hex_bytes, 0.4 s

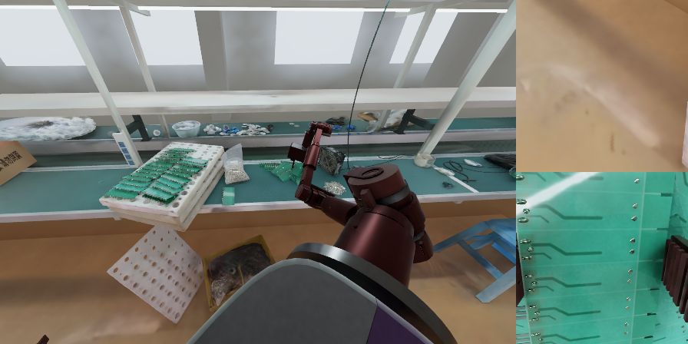R 247 598 862, -9 98 15, 91 14 -38, 59. L -732 762 86, -56 63 54, 68 -2 73, 92. Base. Head -46 34. Camera 646, 0 58 81, 100 0 0

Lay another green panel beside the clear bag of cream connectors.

81B7E172B80F811804719800800800800800800003800800800800800
